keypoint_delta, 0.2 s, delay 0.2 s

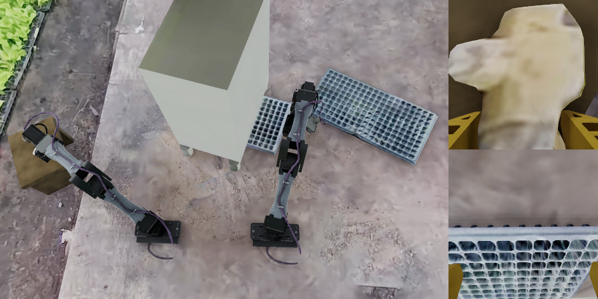R 149 1351 694, -23 97 7, -34 -2 -94, 93. L -909 1282 593, -53 80 28, 49 2 87, 54. Camera 1463, -10 91 40, 99 11 0

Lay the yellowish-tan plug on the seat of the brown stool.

R500500500500501500500500500 L480506492462486470503488538
